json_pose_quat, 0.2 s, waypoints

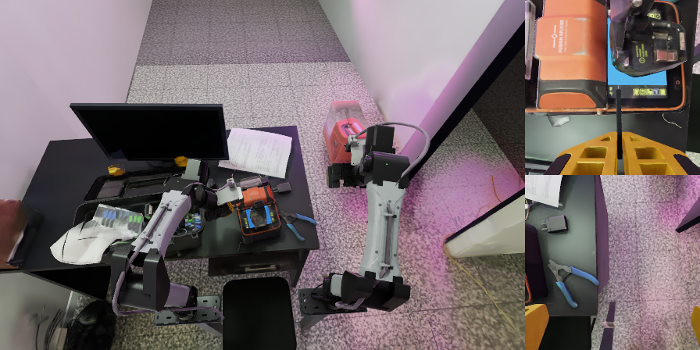R 271 -279 304, 48 0 -88, -2 -100 0, 94. L 274 83 153, 14 -56 -82, -98 -19 -4, 2. Camera -151 -8 973, 56 -2 -83, -6 -100 -1
{"right": {"position": [0.271, -0.279, 0.304], "rotation": [0.000, 0.969, -0.009, 0.249], "gripper": 0.094}, "left": {"position": [0.274, 0.083, 0.153], "rotation": [0.177, 0.730, -0.613, 0.246], "gripper": 0.002}}

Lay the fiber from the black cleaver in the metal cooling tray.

{"left": {"position": [0.382, 0.056, 0.163], "rotation": [0.147, 0.739, -0.624, 0.209], "gripper": 0.000}}
